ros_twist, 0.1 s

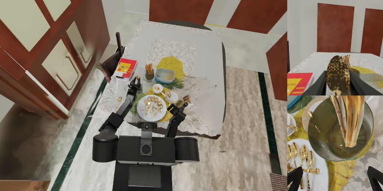R 373 -239 119, 60 -3 -80, -52 -78 -36, 99. L 609 79 216, 93 -25 26, -28 -96 8, 32. Camera -132 13 1248, 49 1 -87, 4 -100 1

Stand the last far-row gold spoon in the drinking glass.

right_twist: {linear: {x: 0.000, y: 0.000, z: 0.000}, angular: {x: 0.00, y: 0.00, z: 0.00}}
right_gripper: {position: 0.099}
left_twist: {linear: {x: -0.004, y: 0.011, z: -0.064}, angular: {x: 0.03, y: 0.08, z: 0.02}}
left_gripper: {position: 0.000}
